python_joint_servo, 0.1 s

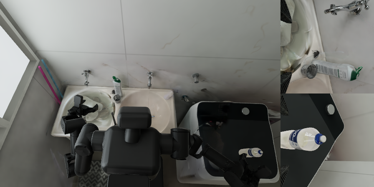R joints -25 -23 -122 -98 61 20 98, 13 -782 192, 66 -58 -48, -70 -70 -11, 95. L joints 22 14 32 -152 -5 73 -52, 370 342 211, 76 -24 -61, -29 -96 1, 95. Camera -196 -38 1363, 49 1 -87, 4 -100 1
right.servo_j([-0.443, -0.397, -2.126, -1.708, 1.062, 0.345, 1.704])
right.gripper.move(0.095)
left.servo_j([0.382, 0.253, 0.553, -2.658, -0.089, 1.268, -0.909])
left.gripper.move(0.095)

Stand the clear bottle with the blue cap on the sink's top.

right.servo_j([-0.458, -0.406, -2.100, -1.635, 1.056, 0.325, 1.636])
left.servo_j([0.440, 0.426, 0.613, -2.572, -0.084, 1.160, -1.019])
